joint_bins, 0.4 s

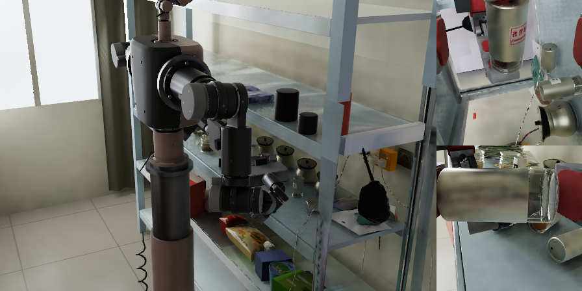R joints -95 79 -142 73 -45 31 -145, 363 68 141, 27 95 -11, 96 -27 8, 66. L joints -94 -67 122 -49 53 -75 53, 342 104 138, 8 -99 -11, 17 13 -98, 106. Torso joints 233. Base. Camera -513 -1553 869, 38 86 -34, 91 -41 0

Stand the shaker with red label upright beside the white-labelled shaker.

128 128 128 128 128 128 128 33 126 127 130 128 130 131 125 174 128 128 128 128
